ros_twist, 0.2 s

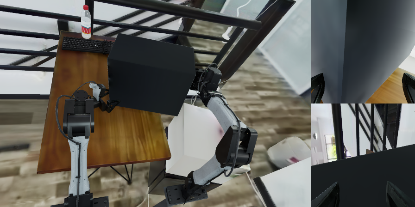R 509 -311 287, 93 -14 -33, -34 -2 -94, 59. L 504 86 93, 42 -91 2, -88 -40 25, 98. Camera -114 206 846, 57 -35 -75, -20 -94 28

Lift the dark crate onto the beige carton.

right_twist: {linear: {x: -0.137, y: -0.141, z: 0.034}, angular: {x: 0.00, y: 0.01, z: 0.03}}
right_gripper: {position: 0.060}
left_twist: {linear: {x: -0.098, y: -0.151, z: 0.021}, angular: {x: 0.02, y: 0.00, z: -0.14}}
left_gripper: {position: 0.098}
